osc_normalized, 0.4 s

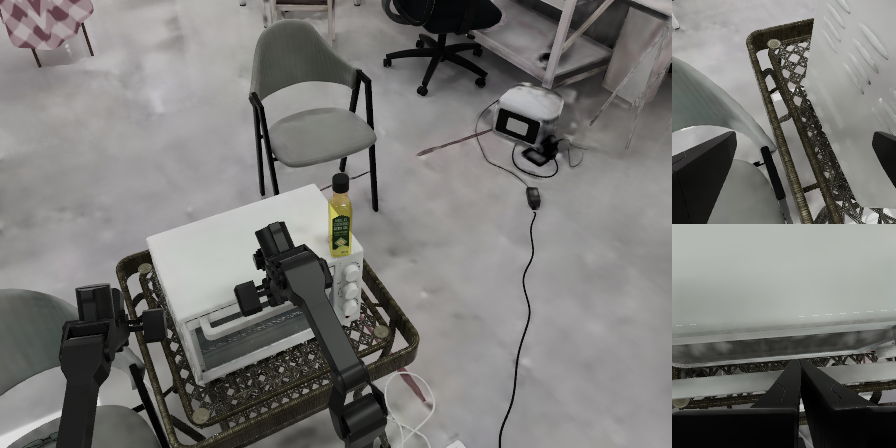R 349 -106 312, 55 12 -83, 24 -97 2, 0. L 354 214 268, 75 -1 -66, -1 -100 0, 86. Camera -402 -99 1215, 71 -12 -69, -16 -99 0

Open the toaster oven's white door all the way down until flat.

[0.019, 0.120, -0.050, -0.018, 0.125, 0.060, 1.00, 0.000, 0.000, 0.000, 0.000, 0.000, 0.000, -1.00]
